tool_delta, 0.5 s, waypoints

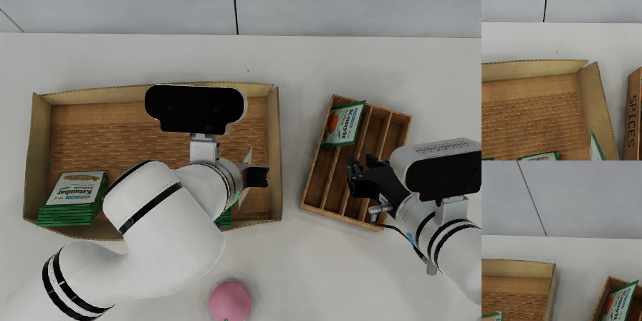R 145 683 141, -26 78 57, 96 18 19, 22. L -21 675 134, 16 94 30, 98 -13 -11, 1. Camera 863, -3 98 21, 100 3 0

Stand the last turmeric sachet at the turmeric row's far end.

R493540563504499566501 L488479507528492609499
